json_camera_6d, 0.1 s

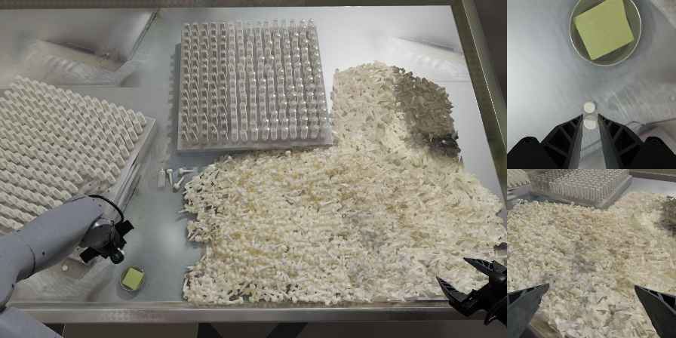R 452 228 940, -43 -38 82, 86 -44 25, 82. L -372 216 1134, 0 42 91, -76 59 -27, 14. Camera 1157, -1 -42 -91
{"right": {"position": [0.452, 0.228, 0.940], "rotation": [-0.270, -0.815, -0.513, 0.862, -0.442, 0.248], "gripper": 0.082}, "left": {"position": [-0.372, 0.216, 1.134], "rotation": [0.649, 0.690, -0.321, -0.761, 0.590, -0.270], "gripper": 0.014}}

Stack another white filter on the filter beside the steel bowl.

{"right": {"position": [0.452, 0.228, 0.940], "rotation": [-0.270, -0.815, -0.513, 0.862, -0.442, 0.248], "gripper": 0.082}, "left": {"position": [-0.370, 0.221, 1.140], "rotation": [0.649, 0.690, -0.320, -0.760, 0.591, -0.270], "gripper": 0.000}}
